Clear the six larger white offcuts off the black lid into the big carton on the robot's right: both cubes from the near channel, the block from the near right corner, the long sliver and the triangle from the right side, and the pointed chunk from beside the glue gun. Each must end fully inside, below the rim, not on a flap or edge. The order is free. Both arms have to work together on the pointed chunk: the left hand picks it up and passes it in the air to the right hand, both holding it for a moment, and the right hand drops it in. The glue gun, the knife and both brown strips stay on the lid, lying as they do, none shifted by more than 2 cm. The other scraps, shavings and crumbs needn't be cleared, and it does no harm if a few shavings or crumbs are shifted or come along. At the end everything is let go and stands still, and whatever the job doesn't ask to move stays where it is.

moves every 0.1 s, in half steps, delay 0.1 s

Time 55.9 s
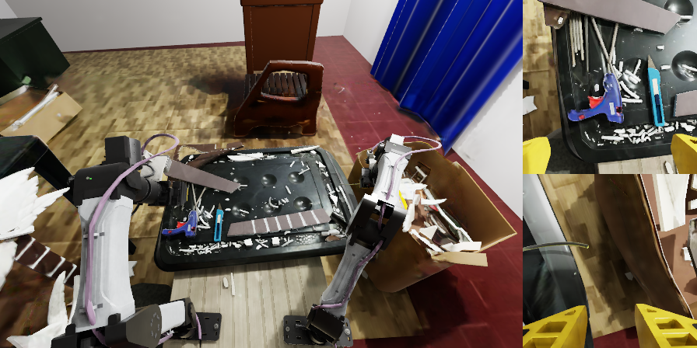C551 R603675375513597521599490488032 L434630334501588548600499500079

R383518435458458518500
R411528442466468515500
R446532451477480512500
R467524461485490509500
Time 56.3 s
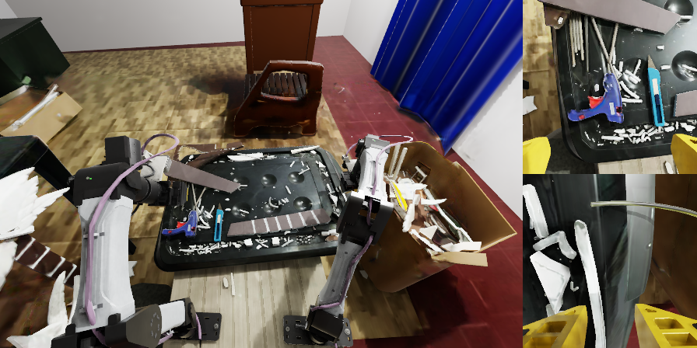C551 R585679371504600506599496511032 L434630334501588548600499500079

R482512472491494505500
R488500479496496504500
R492498479494498503500
R492500475492500503500
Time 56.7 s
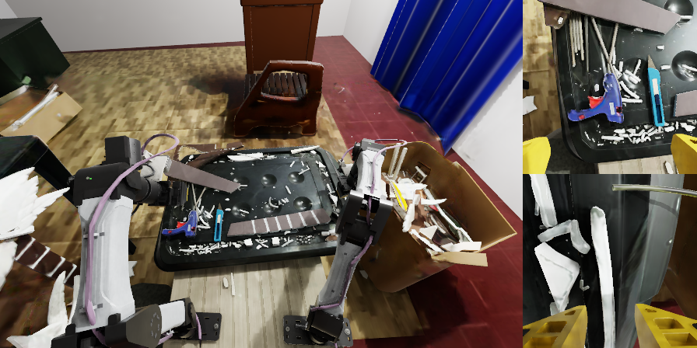C551 R584681369503600504599497514032 L434630334501588548600499500079

R490502473489500505500
R490502473489500505500
R490502473489500505500
R490502473489500505500
R490502473489500505500
R490502475489500505500
R492500479492500503500
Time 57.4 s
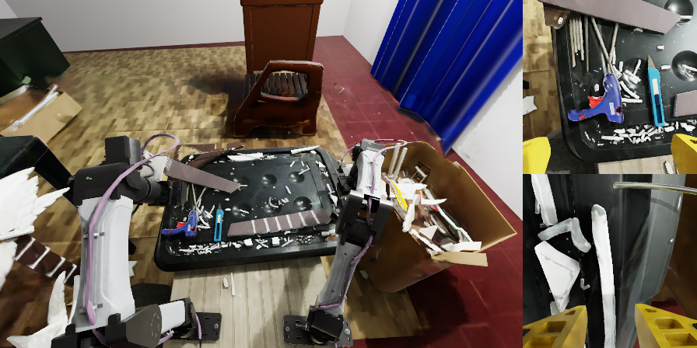C551 R584682368502600502599498514032 L434630334501588548600499500079

R495496486
R497496490
R497496492
R497496492
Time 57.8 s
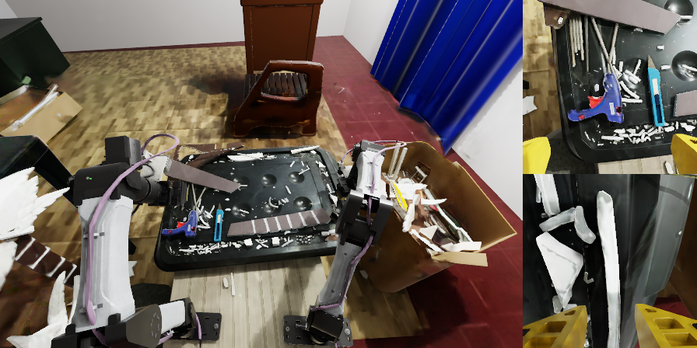C551 R583682367501600500599499514032 L434630334501588548600499500079

R497496492
R499496494
R498496496
R498496496
